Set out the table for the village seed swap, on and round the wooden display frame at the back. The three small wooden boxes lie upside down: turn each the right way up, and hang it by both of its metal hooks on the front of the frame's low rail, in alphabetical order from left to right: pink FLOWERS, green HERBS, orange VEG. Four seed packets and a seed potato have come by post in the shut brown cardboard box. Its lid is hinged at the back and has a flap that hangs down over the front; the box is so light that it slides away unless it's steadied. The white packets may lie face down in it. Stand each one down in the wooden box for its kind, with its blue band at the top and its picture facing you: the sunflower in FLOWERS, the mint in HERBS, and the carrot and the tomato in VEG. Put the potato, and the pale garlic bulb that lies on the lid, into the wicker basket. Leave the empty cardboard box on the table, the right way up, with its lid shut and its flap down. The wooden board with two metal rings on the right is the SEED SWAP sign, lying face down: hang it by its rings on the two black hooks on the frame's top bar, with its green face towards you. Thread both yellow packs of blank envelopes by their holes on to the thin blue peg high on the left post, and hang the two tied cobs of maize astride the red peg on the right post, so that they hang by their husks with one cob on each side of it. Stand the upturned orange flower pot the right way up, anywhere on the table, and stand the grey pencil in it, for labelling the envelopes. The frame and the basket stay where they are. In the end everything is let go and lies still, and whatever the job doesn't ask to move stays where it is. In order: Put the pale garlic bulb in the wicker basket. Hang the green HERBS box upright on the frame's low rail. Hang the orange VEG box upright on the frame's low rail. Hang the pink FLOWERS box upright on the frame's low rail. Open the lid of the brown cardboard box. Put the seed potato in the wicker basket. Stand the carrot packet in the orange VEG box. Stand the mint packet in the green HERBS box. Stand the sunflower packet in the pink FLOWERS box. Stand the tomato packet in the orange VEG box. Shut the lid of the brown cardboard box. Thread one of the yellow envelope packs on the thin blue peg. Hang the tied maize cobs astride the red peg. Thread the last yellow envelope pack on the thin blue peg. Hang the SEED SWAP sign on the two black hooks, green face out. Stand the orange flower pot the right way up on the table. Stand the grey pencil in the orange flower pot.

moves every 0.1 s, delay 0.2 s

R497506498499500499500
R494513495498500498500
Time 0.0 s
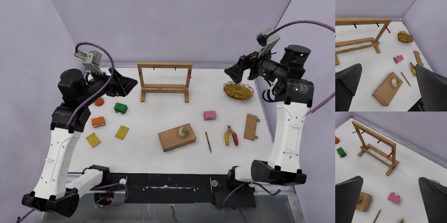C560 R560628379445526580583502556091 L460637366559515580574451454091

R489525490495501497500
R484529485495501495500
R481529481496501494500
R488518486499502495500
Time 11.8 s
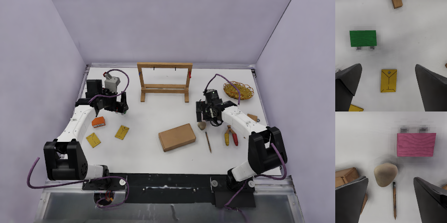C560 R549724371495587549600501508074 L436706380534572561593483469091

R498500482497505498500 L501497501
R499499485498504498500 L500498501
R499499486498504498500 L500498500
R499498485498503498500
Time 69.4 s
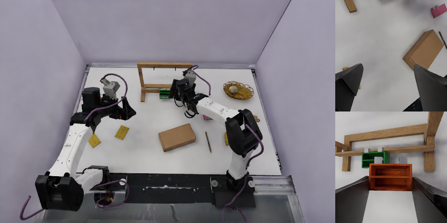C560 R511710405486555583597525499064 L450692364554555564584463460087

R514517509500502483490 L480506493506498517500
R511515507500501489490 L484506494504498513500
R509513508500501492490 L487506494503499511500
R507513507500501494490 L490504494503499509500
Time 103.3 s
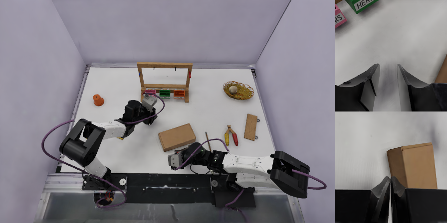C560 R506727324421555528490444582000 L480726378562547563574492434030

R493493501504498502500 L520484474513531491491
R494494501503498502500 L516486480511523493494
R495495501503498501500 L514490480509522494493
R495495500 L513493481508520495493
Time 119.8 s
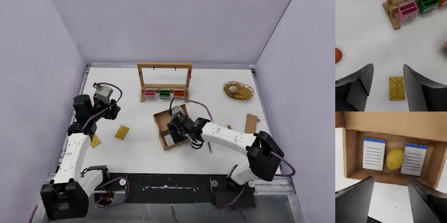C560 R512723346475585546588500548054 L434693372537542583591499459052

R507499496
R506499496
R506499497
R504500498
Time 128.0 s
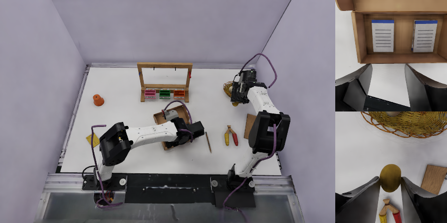C560 R593716397513585551598496482032 L504723339483587547592497538056

R515493535503500503490 L497502499
R519492540504501504490 L498502499
R515494532503500504490 L499502500
R514498529502500504490
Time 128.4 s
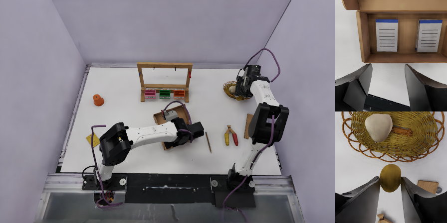C560 R601718408515585551598496478032 L503723338481587546592500538056

R513501529501500504490
R510500530502500503490
R508506526502500503490
R504510518501499504490
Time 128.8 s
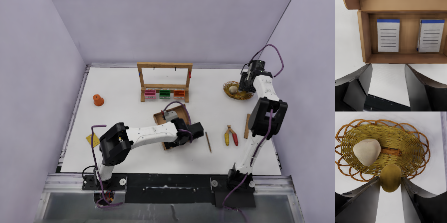C560 R608720417517584551597496475032 L503723338481587546592500538056

R502508516502499503490
R500506515503498503490
R498503513504498503490
R497499515505498503490
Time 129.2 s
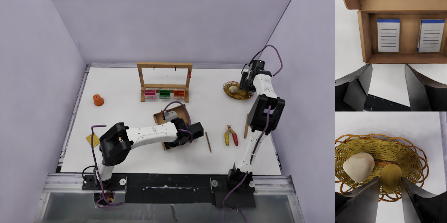C560 R612726420517586549596496473031 L503723338480587546592500538056

R497498515505498502490
R496500514505498502490
R496500513505498502490
R496499513505498503490
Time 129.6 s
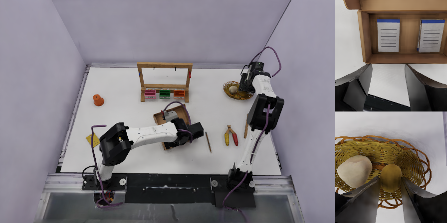C560 R612730421517586548596496473031 L503723338480587546592500538056

R495501512505498503490
R495501510504498503490
R495500508503498503490
R494499507503498503490
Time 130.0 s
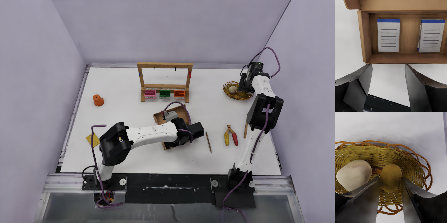C560 R612730423518585550596496473031 L503723338480587546592500538056

R494499506502498503490
R494499506502498503490
R494499505502498503490
R495498505502498503490
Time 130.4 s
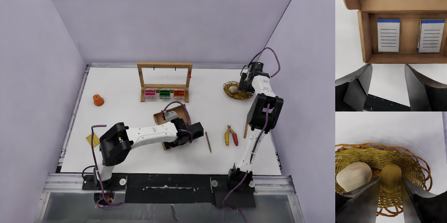C560 R613731423518584551596496473031 L503723338480587546592500538056

R495496505502498502490
R497496504
R499496504
R500496504
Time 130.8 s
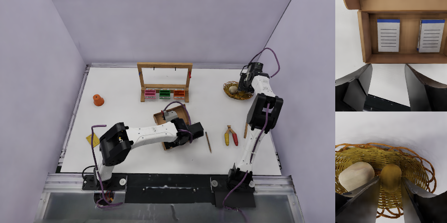C560 R611731424515585551597498474031 L503723338480587546592500538056

R500496503
R500496502
R500497501
R500498501
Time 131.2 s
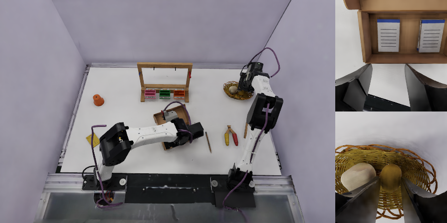C560 R611731424514584552597499475031 L503723338480587546592500538056

R500498501
hold
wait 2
R500499500500500500514 L499505504
R500499500500500500513 L497511507
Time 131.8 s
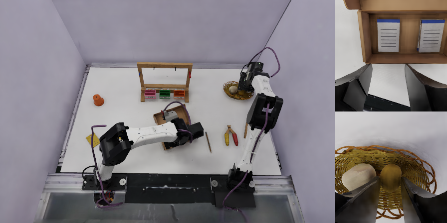C560 R611731425514584552597499475031 L503723338480587546592500538056

R500499500500500500511 L495519513
L495525517
R500494498 L495527522
R499488496 L496528523
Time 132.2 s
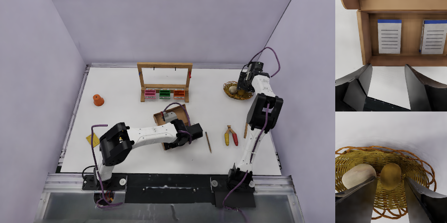C560 R611731425514584552597499475043 L502726338480587546592501539056

R499481495 L500520517
R498477492 L502512512
R498473492 L504505508
R498472491 L502503506
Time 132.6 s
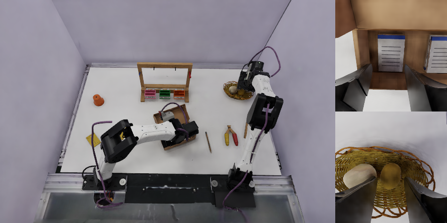C560 R611729425514584552597499475043 L500734343479587546592501540056

R498471492 L500503505
R498471493 L498504505
R498470493 L498504504
R498470494 L497503504
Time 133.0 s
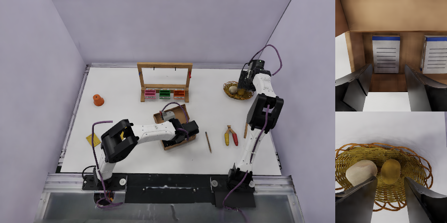C560 R611727424514585551597499475043 L501734344481587547592499539056

R498471493 L498503503
R499471494 L498503503
R499475494 L498503503
R499477495 L498502502
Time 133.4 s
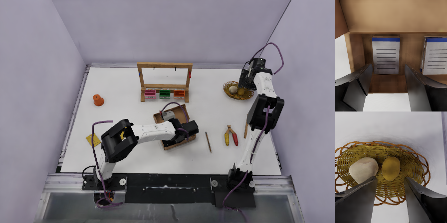C560 R611724423514585551597499475043 L501735345481587547592499538056

R499480495
R499480496
R499480496
R499480496
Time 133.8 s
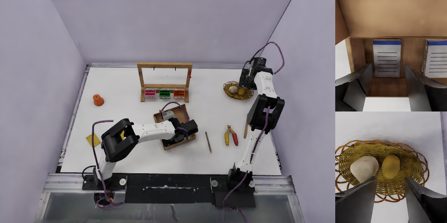C560 R611723423514585550597499475043 L500735345481587546592500538056

R499481497
R500487498
R500496499
R500504499
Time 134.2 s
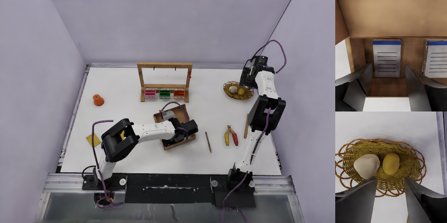C560 R611718422514584552597499475043 L500735345481587546593500538056

R500507499
R500507500
R500506500
R500506500
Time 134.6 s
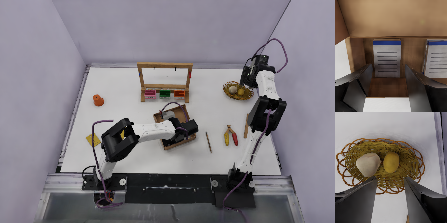C560 R611716422515584553597499475043 L500735345481587546593500538056

R500506500
R500506500
R500506500
R500505500
R500505500
R500505500
R500505500
R500505500
R500505500
R500503500
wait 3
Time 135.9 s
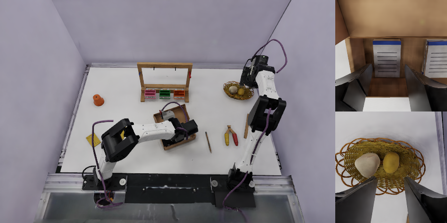C560 R611717422514584552597499475043 L500735345481587546593500538056

L500501500
L500503500
L500505500
L500507501
L501506501
L501506501
L501505501
